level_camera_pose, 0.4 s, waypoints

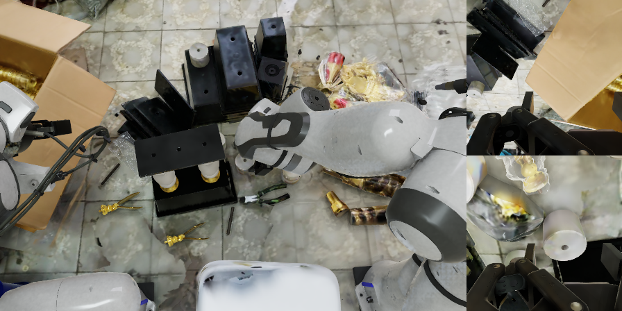R 34 1061 406, -36 93 -2, 4 0 -100, 77. L -396 739 347, -2 88 48, -100 2 -8, 88. Camera 1134, -2 93 36, 100 2 0
R509765352464593498504500400077 L401685337498588548400502492088

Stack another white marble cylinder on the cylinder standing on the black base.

R504775352459591491520500402077
